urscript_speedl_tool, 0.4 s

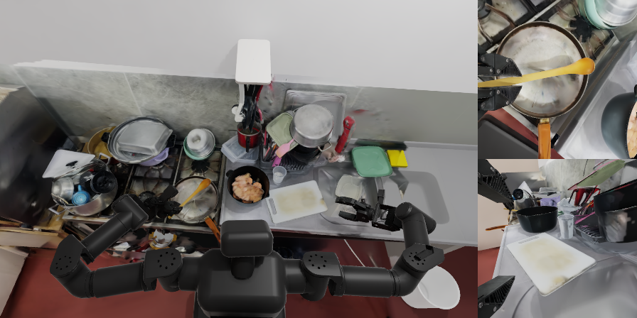R 453 1183 499, -79 44 43, 39 90 -21, 108. L -286 1249 520, 37 85 38, 65 6 -76, 16. Camera 1321, 1 84 54, 100 -1 0

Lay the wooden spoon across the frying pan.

speedl(in_tool([0.000, 0.000, 0.000, 0.00, 0.00, 0.00]), a=5) # right
rq_move(0) # right
speedl(in_tool([-0.091, -0.017, 0.063, -0.01, -0.09, 0.01]), a=5) # left
rq_move(255) # left
